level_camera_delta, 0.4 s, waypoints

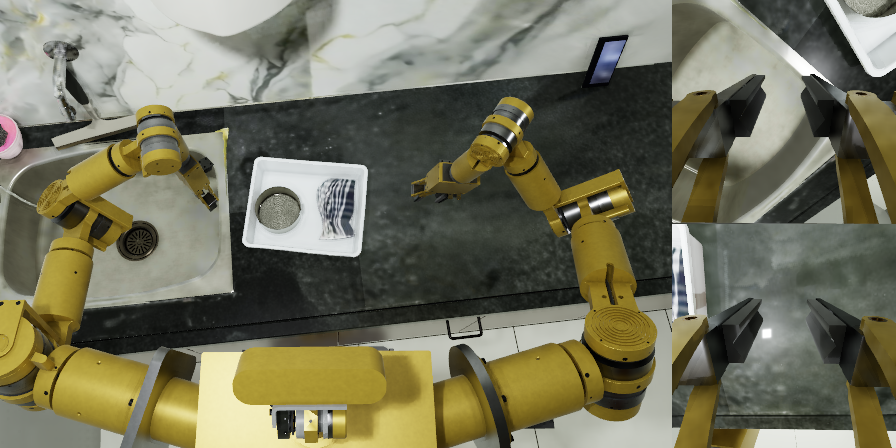R 211 1196 458, -12 98 16, 99 12 -2, 39. L -315 1200 455, 0 100 -1, 70 -1 -71, 32. Camera 1328, 0 95 31, 100 1 0

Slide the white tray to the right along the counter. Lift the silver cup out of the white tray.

R362504489510502509501 L625502551501551498499
